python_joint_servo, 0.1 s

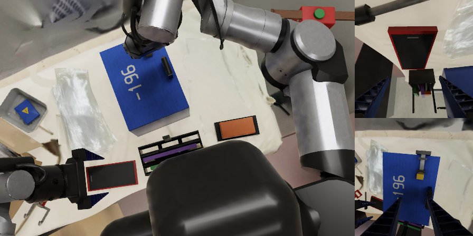R joints -87 -34 51 -80 -78 93 -39, 444 -16 249, 16 17 -97, 20 -97 -14, 50. L joints 5 53 -9 -107 87 75 0, 198 211 46, -8 -58 -81, 99 -15 1, 98. Camera 125 9 1110, 16 -5 -99, -30 -95 0
right.servo_j([-1.512, -0.590, 0.894, -1.389, -1.354, 1.621, -0.687])
right.gripper.move(0.050)
left.servo_j([0.094, 0.933, -0.163, -1.870, 1.523, 1.313, 0.005])
left.gripper.move(0.098)

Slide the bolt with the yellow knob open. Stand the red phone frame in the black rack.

right.servo_j([-1.567, -0.515, 0.945, -1.262, -1.316, 1.646, -0.670])
right.gripper.move(0.045)
left.servo_j([0.095, 0.933, -0.163, -1.869, 1.524, 1.313, 0.006])
